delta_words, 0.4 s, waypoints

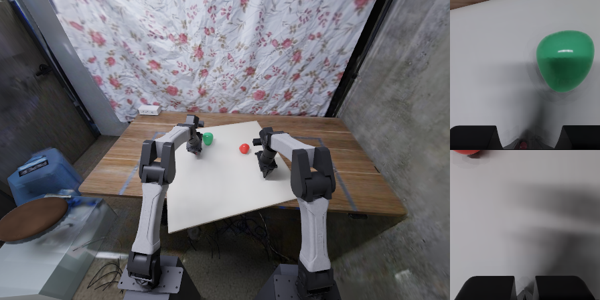R 192 686 542, -4 97 24, 99 1 14, 0. L -155 684 700, 6 83 55, 100 -1 -9, 20. Camera 712, 0 69 73, 100 0 0

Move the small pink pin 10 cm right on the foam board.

R right 1 down 7 near 7 tipnear 1 L down 4 near 3 cw 1 tipleft 1 close 16
